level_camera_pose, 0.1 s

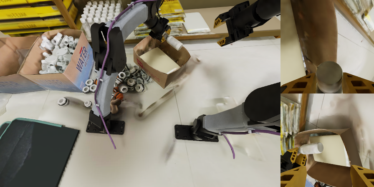R 301 266 393, -13 83 55, 32 56 -77, 50. L 128 382 563, 60 74 29, 60 -67 44, 27. Camera 482, -4 89 45, 100 5 0
R575567348487583555532556423050 L532595391560574529560433544027

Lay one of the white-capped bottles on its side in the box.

R575574346484589543529546416050 L536608387560578518562440551000
